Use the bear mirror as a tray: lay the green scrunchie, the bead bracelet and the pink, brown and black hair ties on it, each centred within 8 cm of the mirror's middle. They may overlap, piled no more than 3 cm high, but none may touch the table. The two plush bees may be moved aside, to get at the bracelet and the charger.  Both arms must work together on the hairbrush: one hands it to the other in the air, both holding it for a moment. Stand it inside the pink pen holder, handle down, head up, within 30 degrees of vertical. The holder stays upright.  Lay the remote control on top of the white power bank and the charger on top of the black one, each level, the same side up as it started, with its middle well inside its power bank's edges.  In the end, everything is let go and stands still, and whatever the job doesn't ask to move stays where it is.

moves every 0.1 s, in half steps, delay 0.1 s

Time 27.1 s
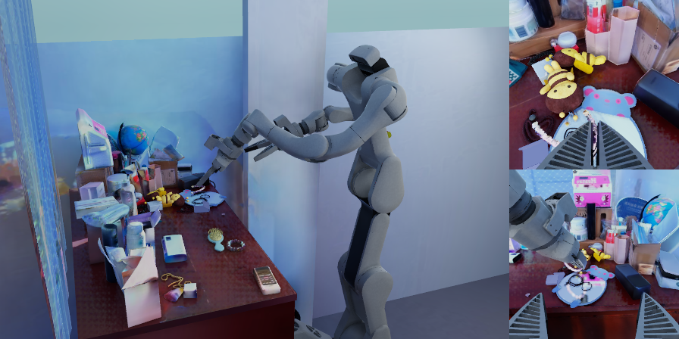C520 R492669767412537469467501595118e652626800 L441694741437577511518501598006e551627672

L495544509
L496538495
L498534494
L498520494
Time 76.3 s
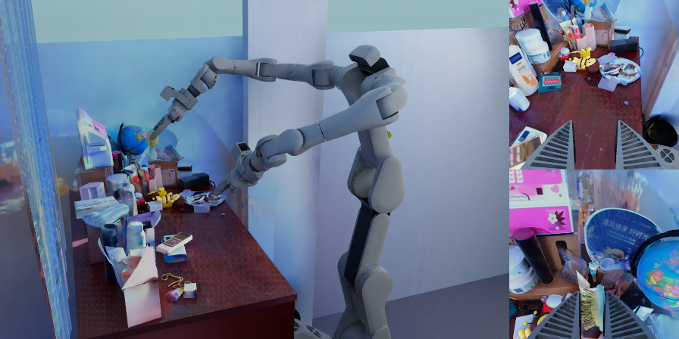C520 R390647764431571483476499597030e512598824 L473666657455564562584506554054e586570614

R499496496
R499496496500500500504
hold
R498498501498500501490
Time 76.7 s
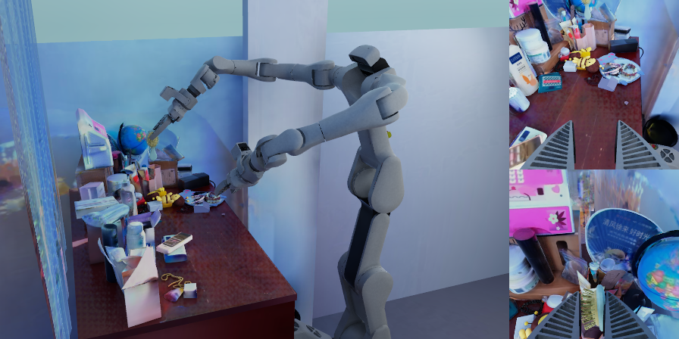C520 R390647763431571483476499597030e512598824 L473666657455564562584506554054e586570614

hold
R499498498499500498504
R498496497
R499494496498500501490
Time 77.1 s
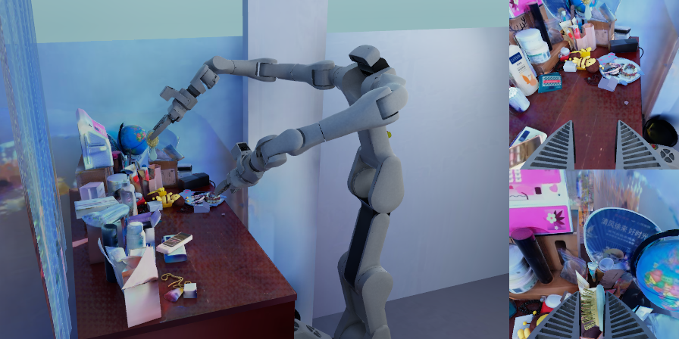C520 R389648764431571483476499597029e512598824 L473666657455564562584506554054e586570614

R501496494
R499496496498500501504
hold
R499498498497500500490
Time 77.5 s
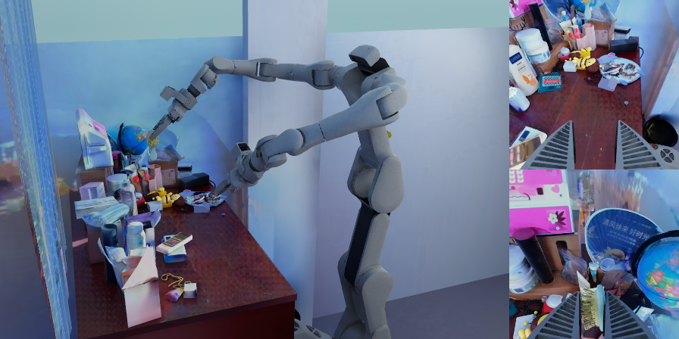C520 R390647763431571483475499597029e512599824 L473666657455564562584506554054e586570614

R496518495
R494538492500500500504
R495554494
R498562494
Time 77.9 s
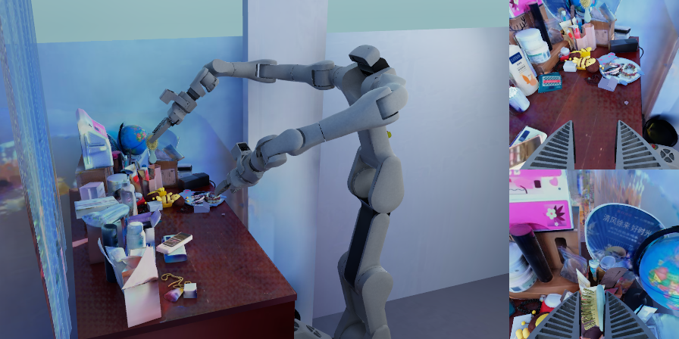C520 R389652763431571483475499597029e512600824 L473666657455564562584506554054e586570614

R499560496497500500490
R501556494
R500544497498500501504
R500534497
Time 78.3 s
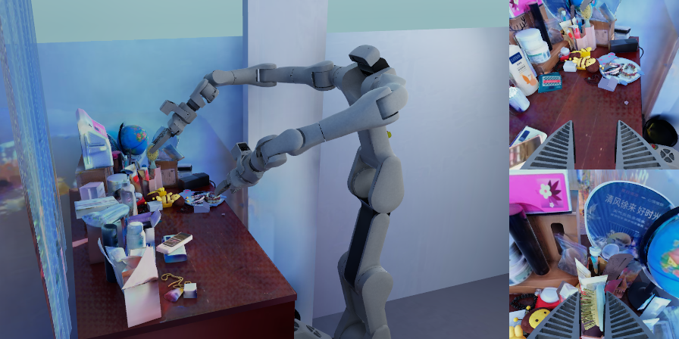C520 R389663763431571483475499597029e513604824 L473666657455564562584506554054e586570614

R500526497
R500524497499500498490
R499514496
R498504497498500501504
